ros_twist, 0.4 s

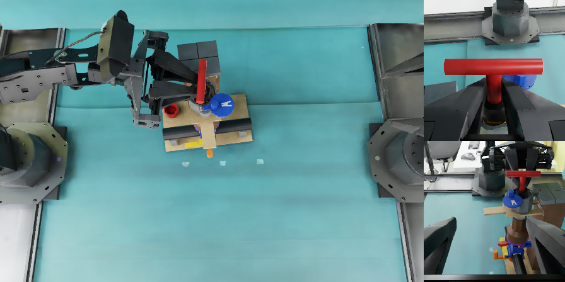R 1 -230 403, 0 99 -14, 100 0 -1, 60. L 70 26 297, -5 -97 -25, -100 6 -3, 10. Camera -158 -3 784, 26 2 -96, 0 -100 -2

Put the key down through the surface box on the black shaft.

right_twist: {linear: {x: 0.000, y: 0.000, z: 0.000}, angular: {x: 0.00, y: 0.00, z: 0.00}}
right_gripper: {position: 0.060}
left_twist: {linear: {x: 0.001, y: 0.000, z: -0.025}, angular: {x: 0.00, y: 0.00, z: 0.00}}
left_gripper: {position: 0.000}
